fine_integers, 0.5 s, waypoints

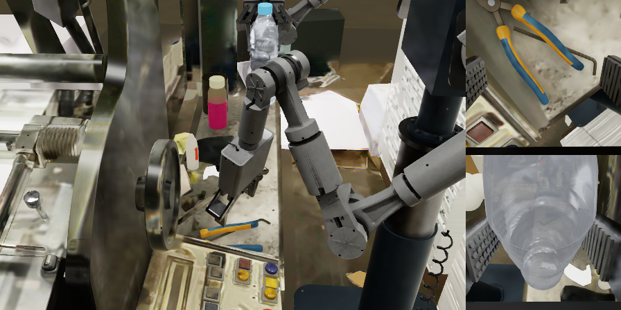R 370 1 330, -4 81 -59, 100 4 -1, 56. L 417 303 106, 12 -30 -95, -57 -80 18, 81. Camera 381 1021 699, 5 -84 -55, -100 -6 0
37003,141,33038,-16223,-16741,-8154,5559,41727,30264,10584,27506,-8379,3023,8060

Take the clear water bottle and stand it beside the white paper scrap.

37000,145,33042,-16218,-16744,-8157,4592,39156,10926,17586,19049,-14612,7714,8060
